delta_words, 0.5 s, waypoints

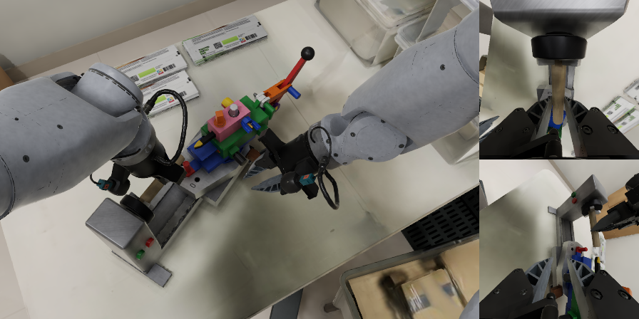R 22 662 296, -71 70 -5, -63 -60 49, 23. L -133 659 311, 16 98 10, -85 9 51, 19. Camera 809, 0 89 46, 100 0 0

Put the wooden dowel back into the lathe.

R right 0 tipaway 0 open 1 L left 4 up 2 near 7 tipaway 0 close 19
